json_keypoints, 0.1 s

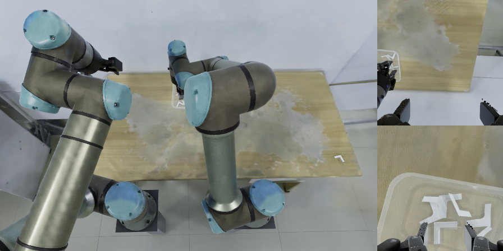R 565 57 26, 1 -1 -100, -98 -21 -1, 48. L 371 293 415, 45 0 -89, -2 100 -1, 87. Camera -153 26 994, 48 -1 -88, -2 -100 0
{"right": {"points": [563.2, 57.5, 146.2, 598.3, 64.0, 26.6, 531.6, 49.7, 25.7]}, "left": {"points": [316.5, 293.3, 522.0, 369.6, 346.3, 414.1, 371.6, 239.1, 415.7]}}

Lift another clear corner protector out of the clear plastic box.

{"right": {"points": [563.4, 56.7, 143.2, 598.7, 63.0, 23.6, 531.6, 48.8, 22.7]}}
